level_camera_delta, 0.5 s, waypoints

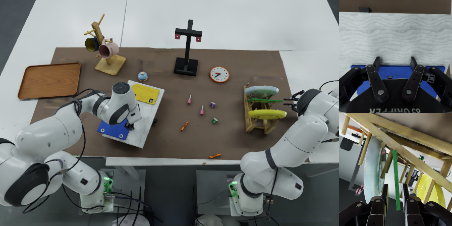R 648 1033 579, -96 22 18, -9 35 -93, 23. L -197 1058 466, 0 100 -1, -28 -1 -96, 66. Camera 1145, 0 90 44, 100 0 0

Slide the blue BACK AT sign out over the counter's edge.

R500500500500500500499 L490500496501502500499
